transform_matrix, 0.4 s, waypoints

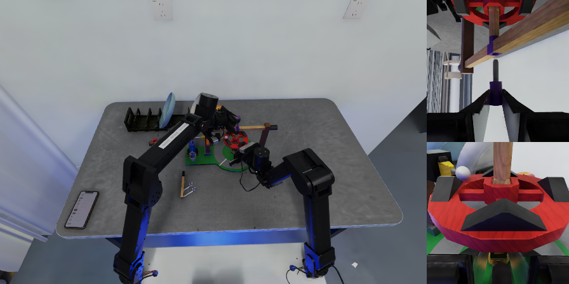R 496 -83 52, 83 50 -25, 52 -86 1, 20. L 496 -76 237, 46 -76 -46, 85 52 0, 15. Camera -106 49 832, 63 -3 -78, -4 -100 1
right matrix: 0.208 0.516 0.831 0.496 0.131 -0.857 0.499 -0.083 0.969 0.006 -0.246 0.052; gripper: 0.020
left matrix: -0.237 0.854 0.463 0.496 0.395 0.520 -0.757 -0.076 -0.887 0.003 -0.461 0.237; gripper: 0.015

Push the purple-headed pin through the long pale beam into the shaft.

right matrix: 0.199 0.520 0.831 0.496 0.136 -0.854 0.502 -0.084 0.970 0.013 -0.241 0.051; gripper: 0.000
left matrix: -0.242 0.855 0.458 0.496 0.402 0.518 -0.755 -0.076 -0.883 0.002 -0.469 0.234; gripper: 0.000
